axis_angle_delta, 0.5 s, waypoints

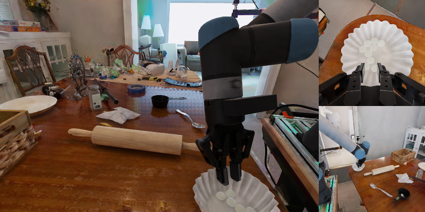R 350 248 67, -21 31 -93, 83 56 0, 25. Camera 438 539 329, 20 -89 -40, -97 -23 3

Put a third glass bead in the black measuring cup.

position: -1.3 1.8 -3.9; rotation: -0.39 0.68 0.63 0.3
